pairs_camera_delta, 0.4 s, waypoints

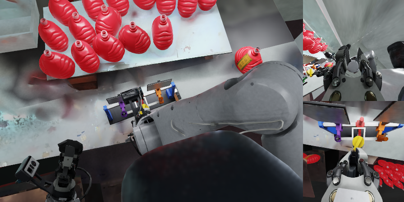R -32 56 884, -17 -15 97, 93 -34 11, 10. L -205 116 613, 24 -92 -30, 12 33 -93, 18. Camera 1042, 0 -32 -95

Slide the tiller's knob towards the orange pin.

R: position x=-30 y=-13 z=+6 rotation rx=+0.1 ry=+0.1 rz=+0.0 grip=-10 | L: position x=+0 y=+0 z=+0 grip=+1
